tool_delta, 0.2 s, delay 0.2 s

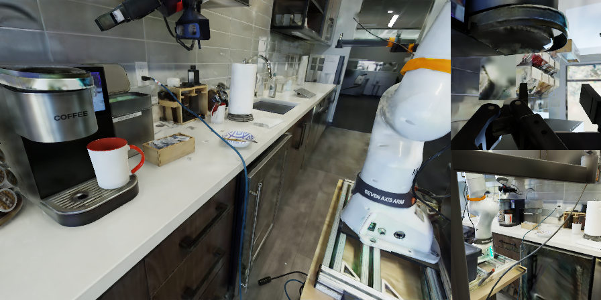R -226 -37 460, -75 48 -46, 53 2 -85, 55. Camera 376, 2 41 91, 100 -6 0

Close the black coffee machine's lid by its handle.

R505500494500503503532
